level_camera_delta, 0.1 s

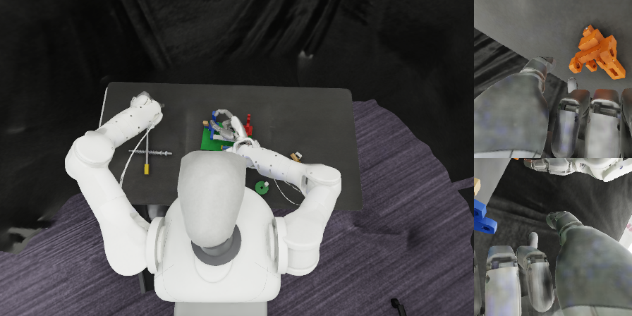R -81 1095 511, -93 10 35, -37 -23 -90, 28, tips -39 -80 197, -36 -115 195, -17 -77 100, 3 -78 93, 23 -84 83. L -340 1150 607, 25 95 21, -86 12 49, 34, tips -46 73 199, -44 116 199, -20 75 101, 1 77 96, 18 80 85. Camera 1240, 1 95 30, 100 -1 0

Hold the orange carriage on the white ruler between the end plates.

R500500500500500500501t500500500i500501500 L497501502499498501503t500500500i500500500r500500500l500500500
